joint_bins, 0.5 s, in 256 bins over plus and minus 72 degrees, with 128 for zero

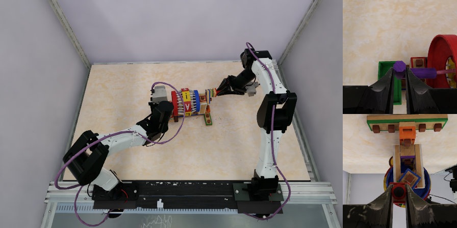R joints 3 128 122 -84 -29 87, 424 -170 148, -6 49 -87, -99 -10 0, 17. L joints -45 87 46 17 -48 -18, 366 112 153, 96 10 -28, 10 -99 0, 16. Camera -157 25 959, 50 4 -87, 1 -100 -4

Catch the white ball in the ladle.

128 128 128 128 128 128 10 135 117 118 132 137 135 2
